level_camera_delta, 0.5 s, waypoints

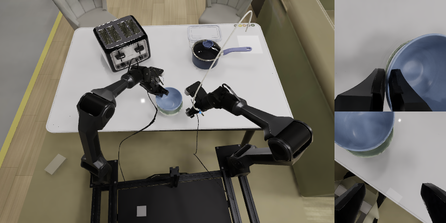R 122 777 430, -23 92 31, 81 0 59, 81. L -56 823 534, 30 94 14, 85 -20 -49, 3. Camera 910, -1 88 47, 100 2 0

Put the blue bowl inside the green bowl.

R500500500500500500501 L500513498499501500497
